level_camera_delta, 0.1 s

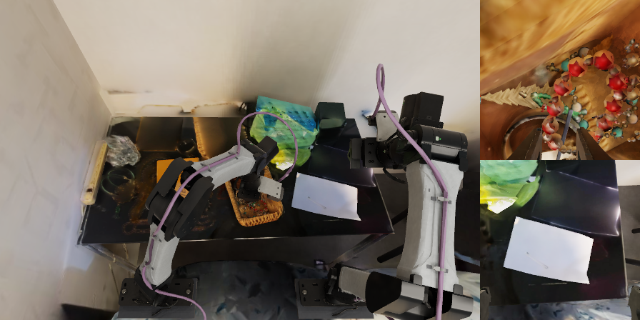R 329 586 369, 2 88 48, 100 -2 0, 90. L 54 847 372, 11 99 -6, -21 -3 -98, 22. Camera 893, 1 86 52, 100 -1 0

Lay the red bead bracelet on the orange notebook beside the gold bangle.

R500500500 L503485489502506499501
